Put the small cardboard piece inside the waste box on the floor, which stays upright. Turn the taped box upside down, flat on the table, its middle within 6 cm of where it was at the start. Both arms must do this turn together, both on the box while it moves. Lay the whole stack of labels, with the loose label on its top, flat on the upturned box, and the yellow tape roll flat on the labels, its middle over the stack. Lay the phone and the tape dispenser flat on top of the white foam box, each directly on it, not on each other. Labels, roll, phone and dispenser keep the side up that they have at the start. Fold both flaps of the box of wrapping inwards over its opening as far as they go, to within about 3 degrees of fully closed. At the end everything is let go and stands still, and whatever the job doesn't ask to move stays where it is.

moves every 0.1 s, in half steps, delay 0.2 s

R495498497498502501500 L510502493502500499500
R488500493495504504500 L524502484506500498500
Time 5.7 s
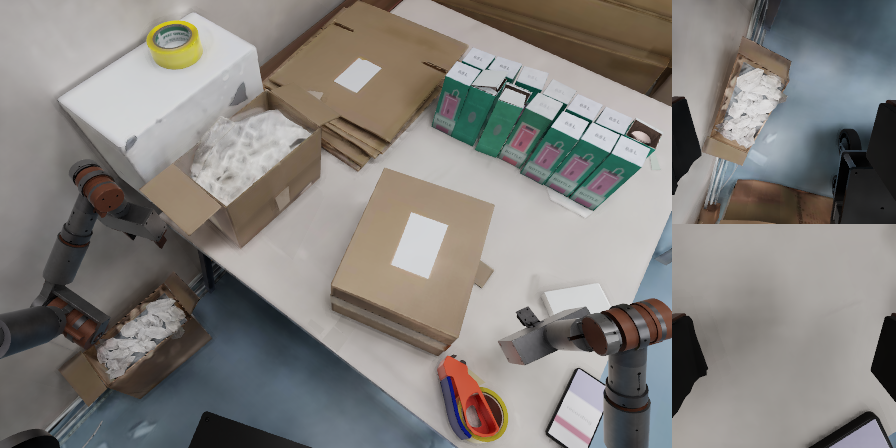C561 R599714304509597524591483537072e624697241 L383739371503600502596498471072e352718319

R488500493495506504500e515478502 L550510464510498497490
R488500493497506503500e524470497 L570514448513498496489
R485498486492510502500 L584518433515500495486e524536447
R476496482489514505500 L594520425520498496488e524536442
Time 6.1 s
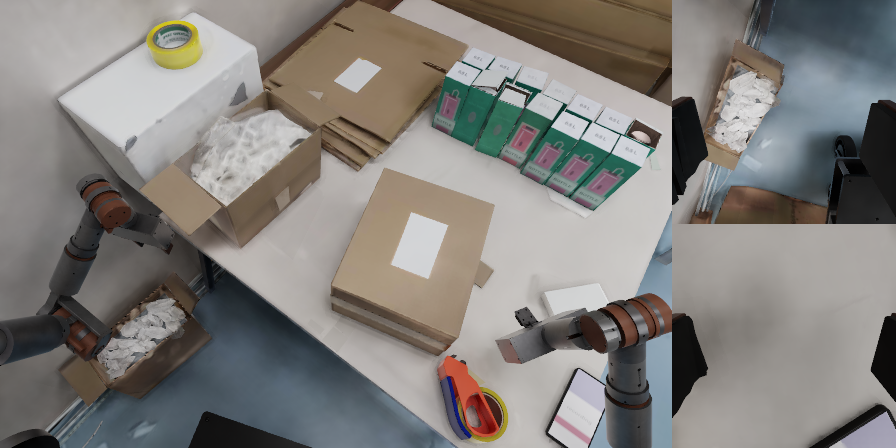C561 R597713302508597521593485534072e624695242 L390741366503600508596499473065e355721314

R468494483490516507500e496484522 L598524422520498496485
R467492481488518508500e504476520 L600524422518500497488
R468490476485518507500 L600518422522500496485
R460492477488518508500 L600514422524498495488
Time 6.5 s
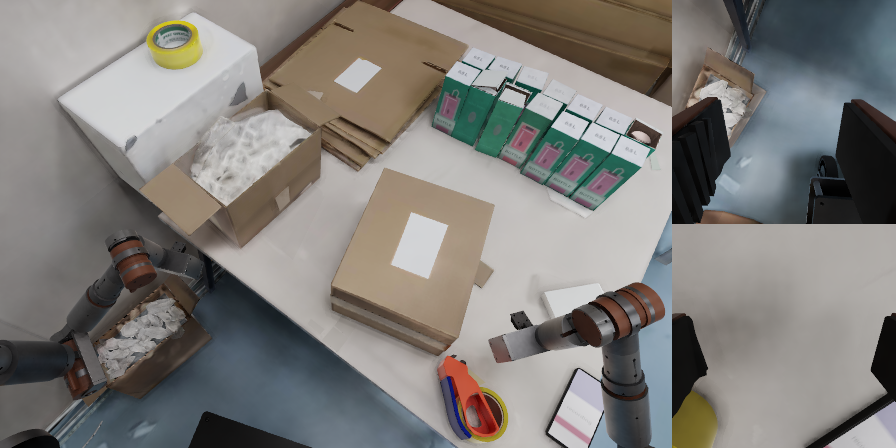C561 R592712298506599513597492522072e624692245 L410746351506597524597500476044e361729301

R454492478488520510500e485494526 L599490426536496493484
R451492477486520508500e490486524 L597466435550496491486
R453492477487516506500 L575436457558496493487
R451494482490514507500 L550412479565494493490e534504452
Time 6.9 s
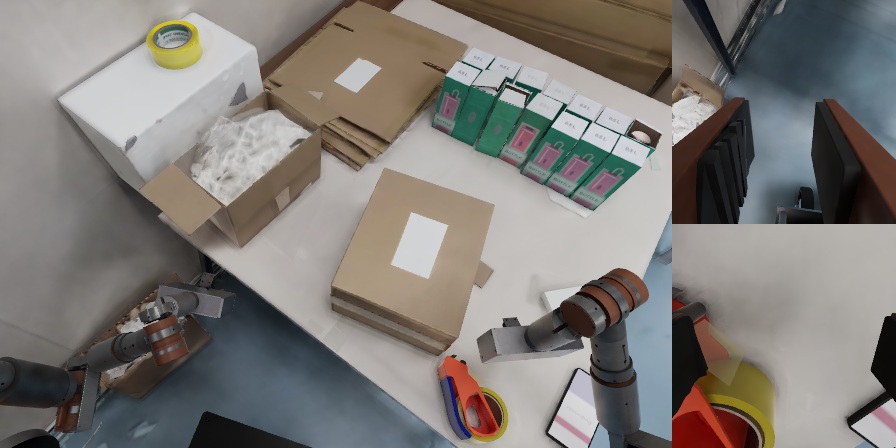C561 R583709292500600501600499504072e621690251 L434744334509584553598501481021e370733286

R452498487493508506500e491490517 L531396499564494491493e526512406
R456502492e493488517 L511384509564492491495
R458504494498500501500 L499380517565490493500
R458504494498502501500 L496378522563492494500e492504475
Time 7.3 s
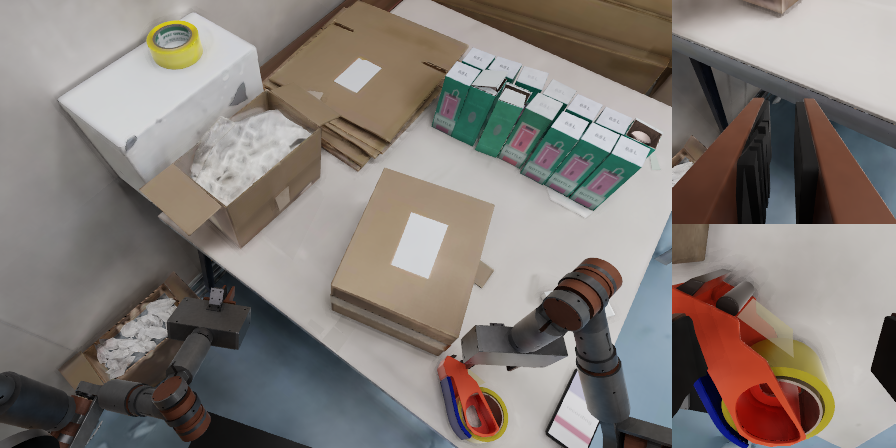C561 R573708289497600496600503496072e618688255 L442721334510547588599501488008e374735274

R467502495e501484510 L494392521556492493500
R479502498e518470503 L496402520550492493500
R487502498 L498432515534496496493e495500506
R482504497 L499460511520498498493e495504476
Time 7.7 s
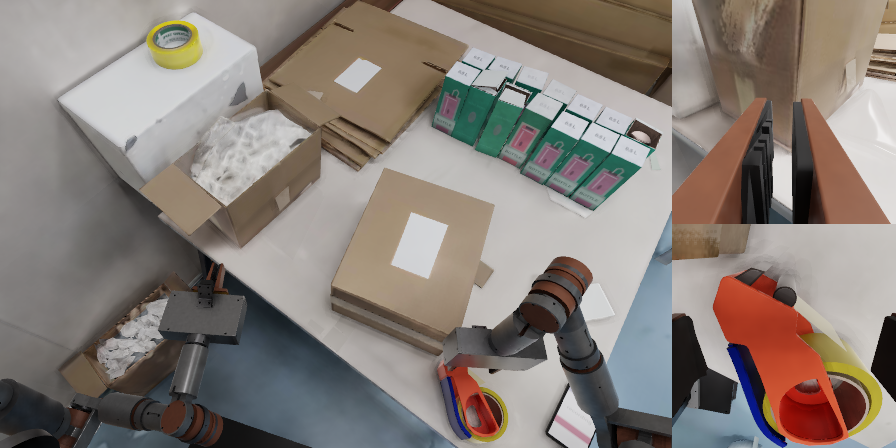C561 R567709288496600496600504495072e617686258 L441697338506504600600500494007e373736270

R489502499e507484502 L495488506506496500500
R494502500e510484499
hold
hold
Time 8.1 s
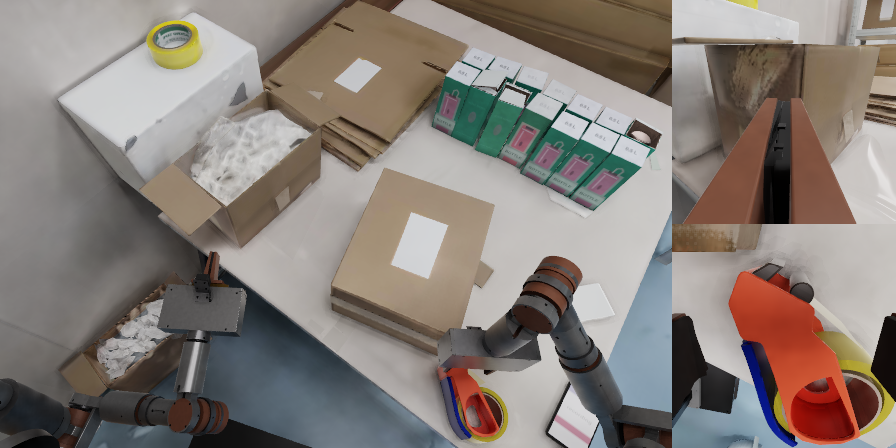C561 R565709288496600496600504495072e618684258 L441692339505495600600500495000e372736270

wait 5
R501510502 L491502511
R499520504 L482502522
R499536502e524488482 L467502541502498499500e472506496
R500546500e530484476 L454504556502496499500e464506498
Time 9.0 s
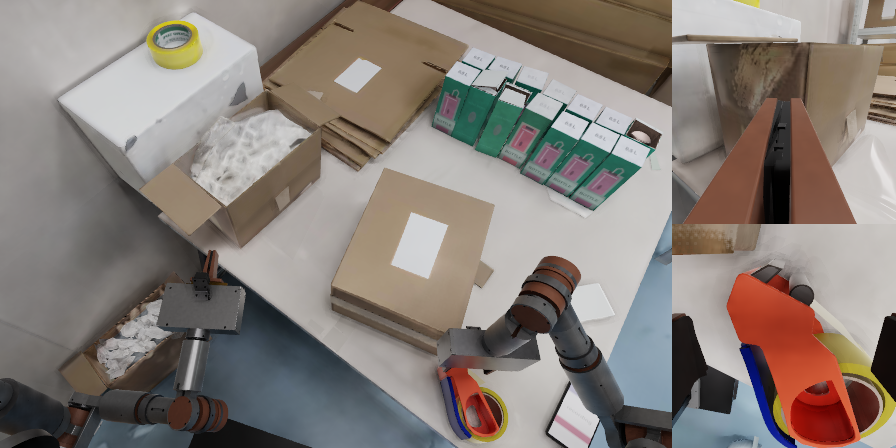C561 R564711288496600496600504495072e619683257 L439692341505495600600500495000e370736271

R503546497 L452494556498492501500
R501542498 L457478553496492499500
R501534496 L480450531493492498500
R499526496e512492490 L497426511491490498500
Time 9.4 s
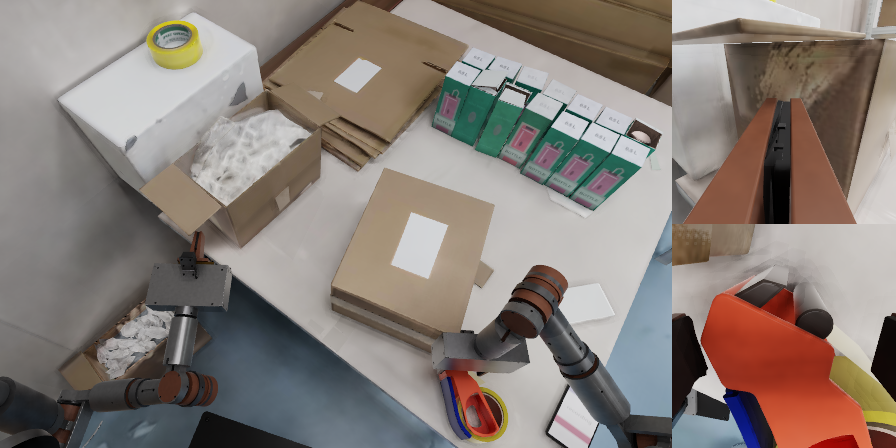C561 R564719288496600496600504495072e623683254 L431691351501495600600501499000e368736272

R504514499499500496460e511480501 L513422515485494498500
R512504498497498490460 L526428525480500498500
R511500501498498494460 L536438537478508496500e597446573
R509498502500500500460 L543448546476514497500e581438597
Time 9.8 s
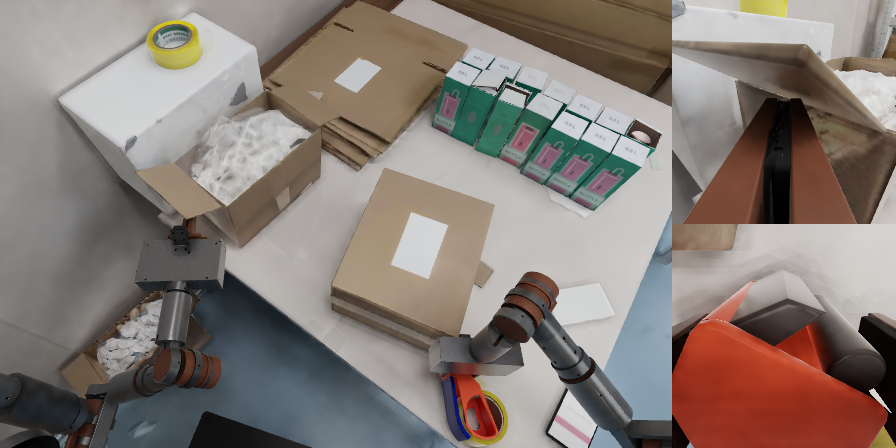C561 R565724288498600495600502495054e624682252 L431677356496505600600502504000e384732276

R506500500500502500460e513482494 L548464555471522500500
Re512482498 L547480559465526500500
R504486501 L538506555457526503500e544430589
R506476500 L531520553456524505500e527432588
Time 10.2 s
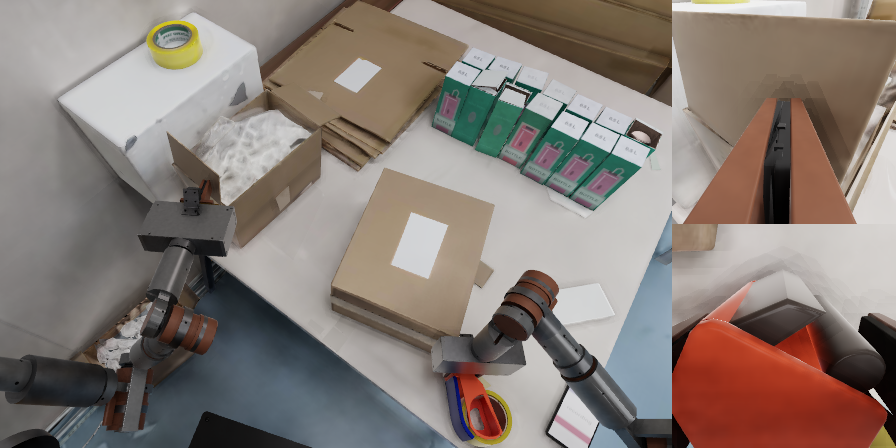C561 R566724288500600495600500496054e625680252 L440669367508528596600502491000e402719290

R511448503 L515522542468514505500
R516424504 L506526525476508505500
R517418507 L503528511488504502500e476494537
R517418507e514434512 L501522502e457510538
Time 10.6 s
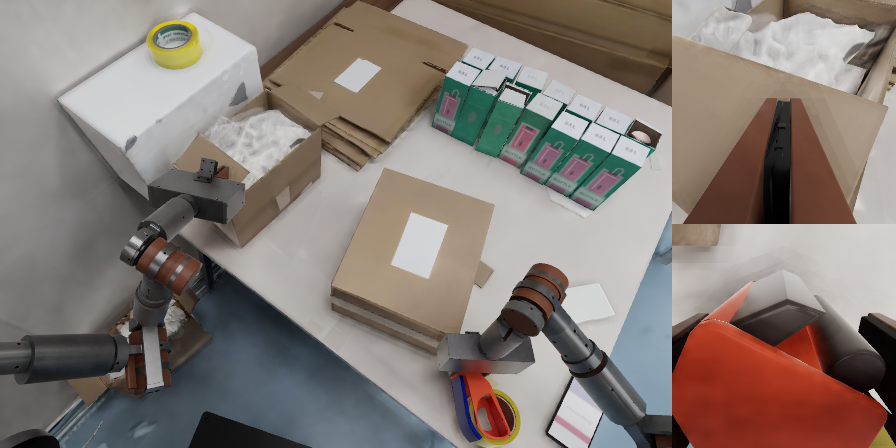C561 R568716288500600494600500496054e626675254 L446674377520554582597501476000e408708305

R510442505e516438506 L498512501
R509462503 L499504502
R505482503 L500494500e480486537
R501496502 L500484500e476476553
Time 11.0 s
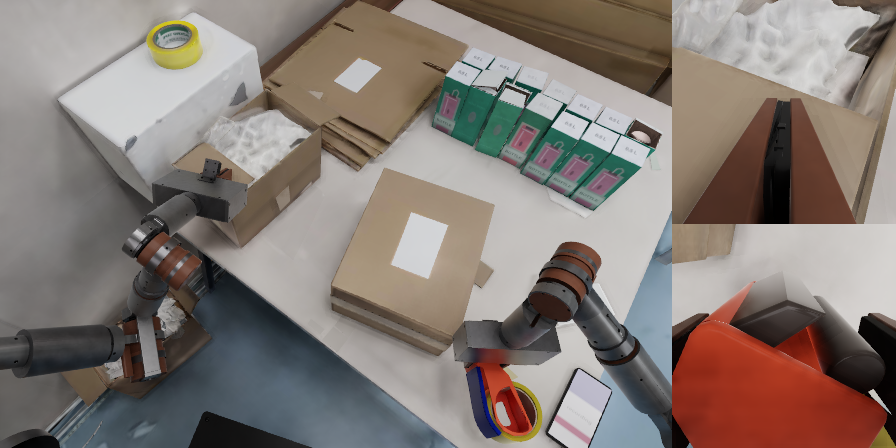C561 R571701288500600494600500496054e629664256 L446677377521556580597500475000e404707311

Re510476493 L499464502
Re512472492 L498450501
L500460500e500460540
L501474502e489468539
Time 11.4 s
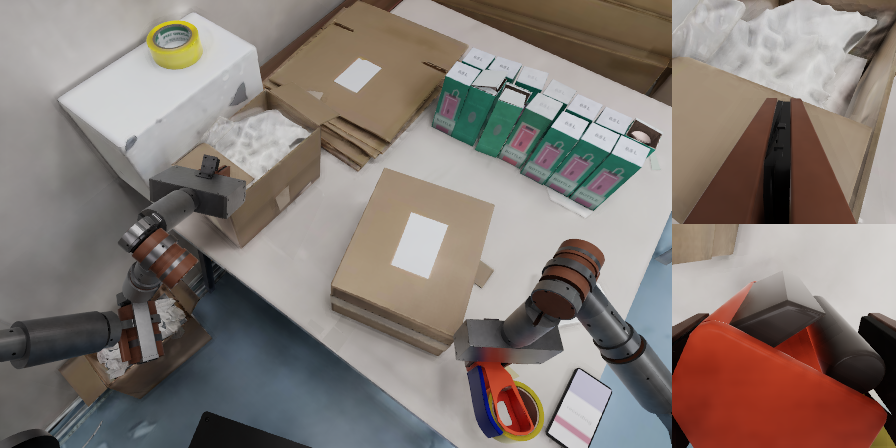C561 R571700289500600495600500496054e629661256 L446673377520557580597500475000e402703317

L499486502
L500496500
hold
hold
